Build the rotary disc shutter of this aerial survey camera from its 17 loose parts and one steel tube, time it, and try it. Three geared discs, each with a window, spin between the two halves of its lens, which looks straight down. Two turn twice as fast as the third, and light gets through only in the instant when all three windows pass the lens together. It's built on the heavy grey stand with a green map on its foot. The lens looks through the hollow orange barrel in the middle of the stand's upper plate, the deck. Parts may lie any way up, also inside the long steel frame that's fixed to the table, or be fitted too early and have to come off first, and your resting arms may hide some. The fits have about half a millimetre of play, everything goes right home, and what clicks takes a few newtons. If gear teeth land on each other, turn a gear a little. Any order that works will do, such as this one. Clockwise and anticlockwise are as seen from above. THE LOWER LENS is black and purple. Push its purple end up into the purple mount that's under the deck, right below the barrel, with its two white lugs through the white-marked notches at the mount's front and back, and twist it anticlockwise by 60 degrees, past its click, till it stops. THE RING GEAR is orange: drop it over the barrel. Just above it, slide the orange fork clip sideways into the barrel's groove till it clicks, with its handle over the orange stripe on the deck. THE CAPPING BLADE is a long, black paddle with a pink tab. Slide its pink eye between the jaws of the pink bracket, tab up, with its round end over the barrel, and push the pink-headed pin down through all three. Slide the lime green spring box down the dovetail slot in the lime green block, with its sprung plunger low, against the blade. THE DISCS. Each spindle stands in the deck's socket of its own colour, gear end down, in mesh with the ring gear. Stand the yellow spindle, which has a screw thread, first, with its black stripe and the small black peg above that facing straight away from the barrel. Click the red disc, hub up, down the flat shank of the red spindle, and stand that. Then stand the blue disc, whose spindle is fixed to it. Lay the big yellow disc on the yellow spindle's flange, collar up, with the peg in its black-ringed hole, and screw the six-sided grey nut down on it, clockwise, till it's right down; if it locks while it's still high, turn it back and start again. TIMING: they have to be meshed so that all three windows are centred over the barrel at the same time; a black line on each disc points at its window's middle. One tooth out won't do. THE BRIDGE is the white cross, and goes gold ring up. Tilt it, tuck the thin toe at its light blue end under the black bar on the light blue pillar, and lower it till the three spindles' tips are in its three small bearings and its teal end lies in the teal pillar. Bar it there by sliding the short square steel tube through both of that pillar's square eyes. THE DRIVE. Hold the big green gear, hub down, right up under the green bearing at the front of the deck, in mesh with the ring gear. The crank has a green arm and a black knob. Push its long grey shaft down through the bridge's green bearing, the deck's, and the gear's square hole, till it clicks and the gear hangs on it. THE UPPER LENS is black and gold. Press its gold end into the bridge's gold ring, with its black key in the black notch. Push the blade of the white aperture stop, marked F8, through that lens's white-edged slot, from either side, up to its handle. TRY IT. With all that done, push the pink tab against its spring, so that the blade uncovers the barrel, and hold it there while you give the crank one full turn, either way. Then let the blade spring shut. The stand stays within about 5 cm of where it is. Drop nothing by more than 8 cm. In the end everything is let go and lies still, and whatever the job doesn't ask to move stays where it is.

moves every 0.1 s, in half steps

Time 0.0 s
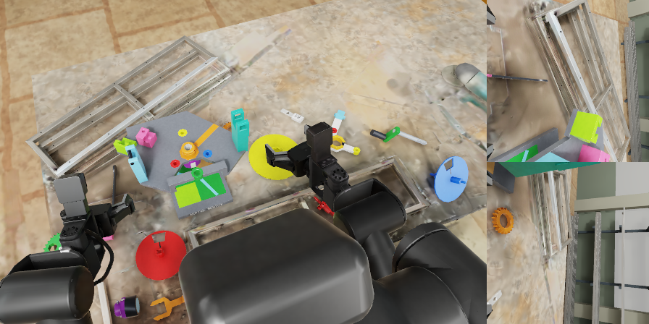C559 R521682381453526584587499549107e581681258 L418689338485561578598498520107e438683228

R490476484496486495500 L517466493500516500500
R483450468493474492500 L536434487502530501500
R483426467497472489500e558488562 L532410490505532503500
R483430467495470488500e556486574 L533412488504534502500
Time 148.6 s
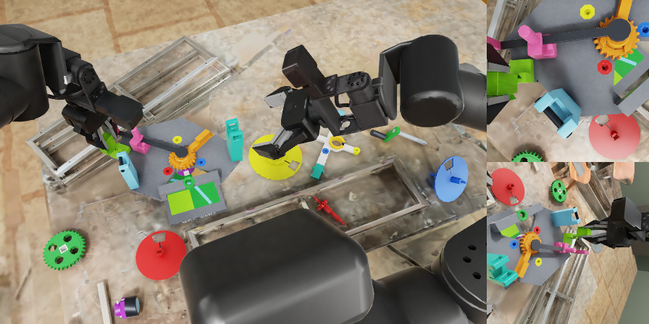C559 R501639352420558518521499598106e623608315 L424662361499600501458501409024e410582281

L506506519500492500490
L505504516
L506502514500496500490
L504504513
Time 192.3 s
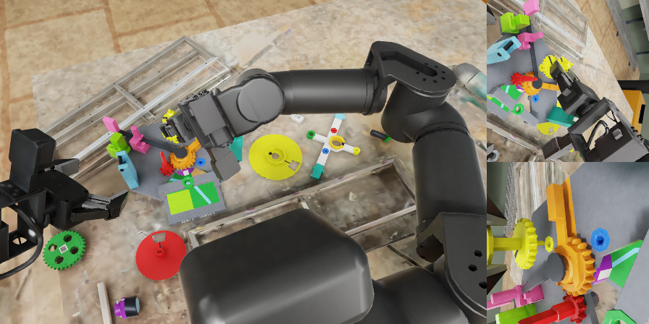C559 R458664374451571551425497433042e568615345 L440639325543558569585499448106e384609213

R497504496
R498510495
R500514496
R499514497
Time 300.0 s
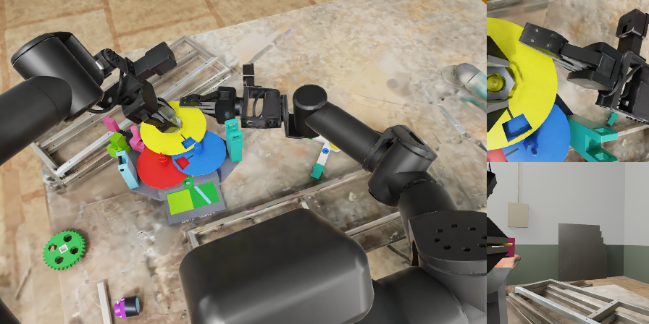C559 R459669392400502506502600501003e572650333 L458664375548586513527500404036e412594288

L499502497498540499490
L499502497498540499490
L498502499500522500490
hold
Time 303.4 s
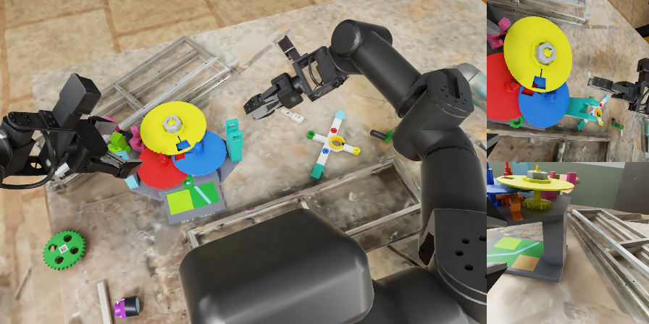C559 R503679392419553476545583532039e577624343 L444645344554570547563503422096e385593242

R565518505513480471505 L490476436508470488510
R563520504513480471507 L492478437509470487508
R563520504512478472505 L489478438509470487500
R567524505512480472507 L489478438509470487500
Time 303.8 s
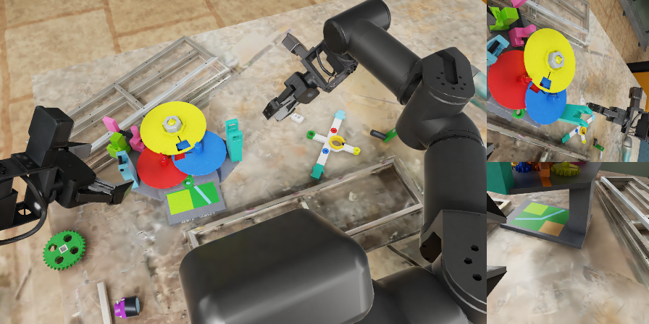C559 R516684393436571470555569546046e576618344 L441641332547562563580501440106e383602223

R567524505513480471505 L489476438509470487500
R568524504513480471507 L497486462505484491500
R565524505512480472505 L503492490
R565524505512480472507 L503496499
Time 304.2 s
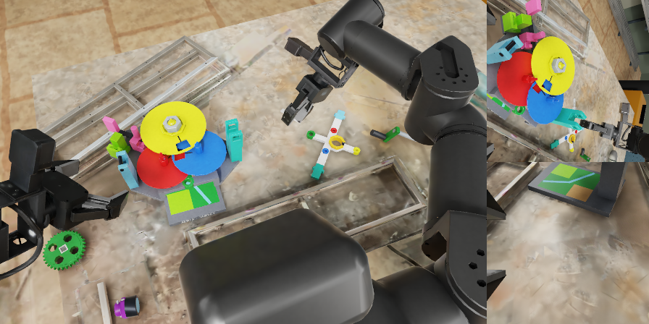C559 R530690394457585470560552561054e577615344 L440639325543558569585498448106e384609213

R563526504513480471505
R562526503512480472507e506480501
R561526504510478472505e504482500
R566524507511480470505
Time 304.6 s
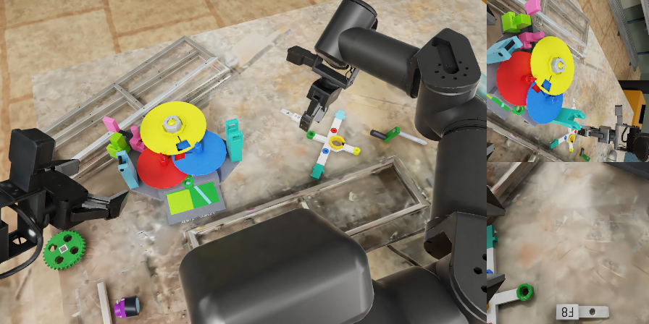C559 R543696395480594473559534573061e579612344 L440639325543558569585498448106e384609213

R559526504512480472500
R557526503512480472500
R555524503512480472500
R532514503507488483500
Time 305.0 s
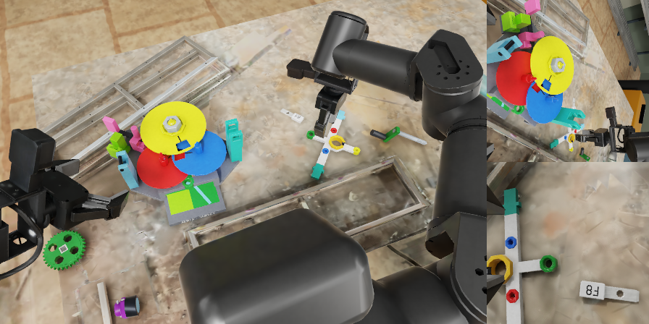C559 R554701396501598479553517583063e581611343 L440639325543558569585498448106e384609213

R527512500505490487500
R531514505507488483500
R530516502507488483500
R520508501506492489500
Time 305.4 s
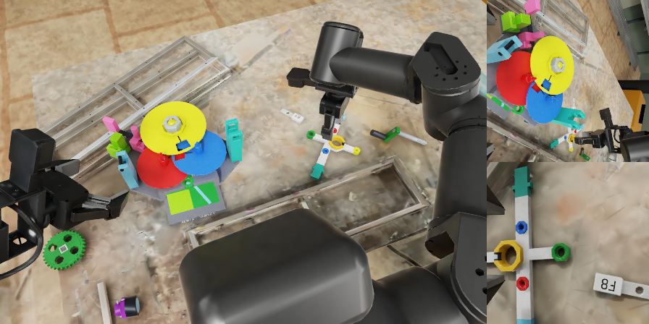C559 R559704396513598484547508588063e581612343 L440639325543558569585498448106e384609213

R513506500505494491500
R519506503505494491500
R517508502503494490500
R517508502503494490500e495494502
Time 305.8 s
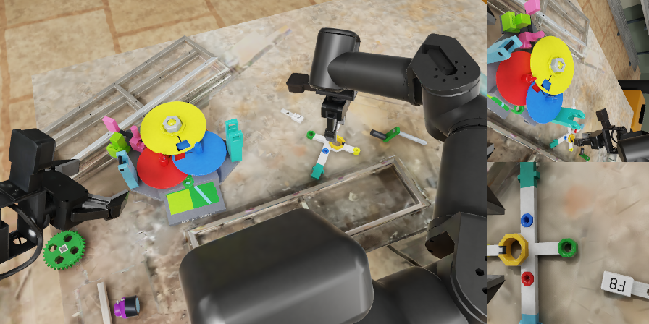C559 R562706396519597487544503590063e581612343 L440639325543558569585498448106e384609213

R514508503505494491500
R514504503505494491500
R511502501501496494500
R506500501
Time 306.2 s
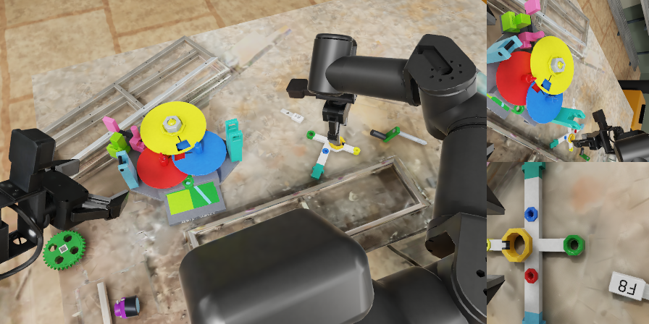C559 R565707396524596489541500591063e581612343 L440639325543558569585498448106e384609213

hold
hold
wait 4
R504518497
R507532495501500503500
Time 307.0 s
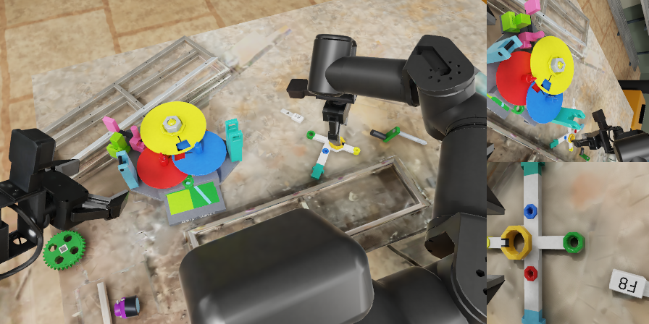C559 R565708397525596490540499592063e580612343 L440639325543558569585498448106e384609213

R507528495
R507524495
R505524496
R505520494
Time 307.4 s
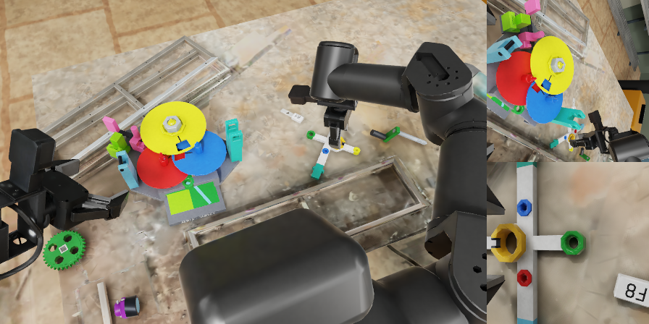C559 R566713396524597490540499592063e581615343 L440639325543558569585498448106e384609213

R503516495
R502516496
R504518497
R504518497
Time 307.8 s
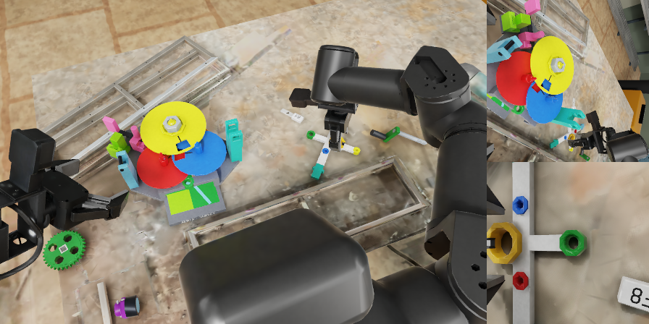C559 R567716396524597490540499591063e581617343 L440639325543558569585498448106e384609213

R502514496
R502512496
R499508497500500500460
R499504497500500500460
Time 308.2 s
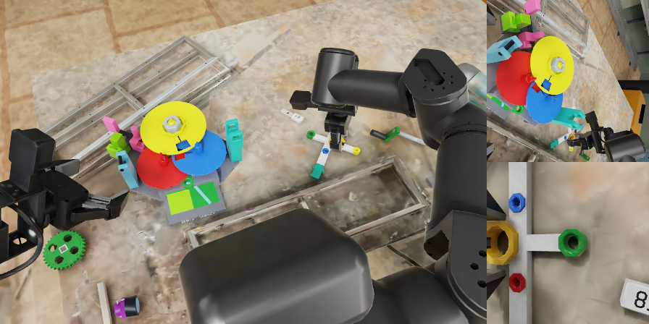C559 R568717396524597490540499591049e581618343 L440639325543558569585498448106e384609213

R499502497499500502460
R499502497500500500460
R499502497500500500460
R499502497500500500460
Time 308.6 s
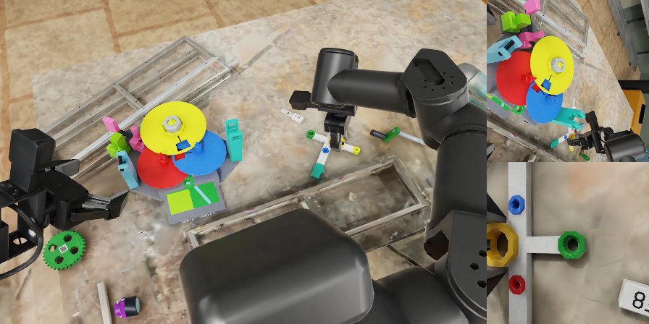C559 R567718396524597491540499592045e581618343 L440639325543558569585498448106e384609213

hold
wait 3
R501476498
R501452498
R490426511500484500490
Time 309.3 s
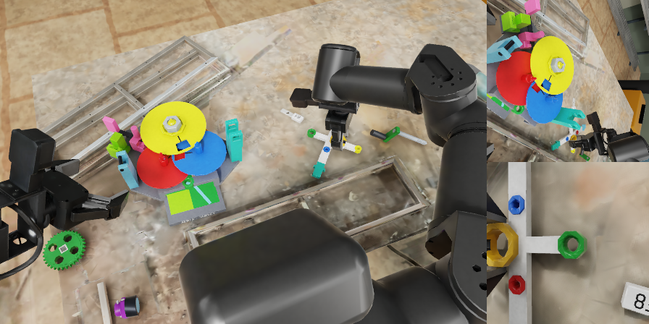C559 R567712394524597490538500592046e583614342 L440639325543558569585498448106e384609213

R479416514499466497490
R472412510499460497490
R470412505499462497490
R469410500499462497490
